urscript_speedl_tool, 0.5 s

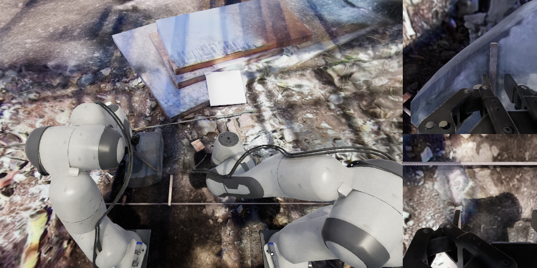R 44 967 419, -9 100 1, -100 -9 0, 88. L -397 1044 623, 0 100 0, 63 0 78, 25. Camera 1181, -2 82 57, 100 2 0

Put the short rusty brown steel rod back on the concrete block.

speedl(in_tool([0.000, 0.000, 0.000, 0.00, 0.00, 0.00]), a=5) # right
rq_move(0) # right
speedl(in_tool([0.031, -0.070, -0.170, 0.00, 0.01, 0.01]), a=5) # left
rq_move(3) # left
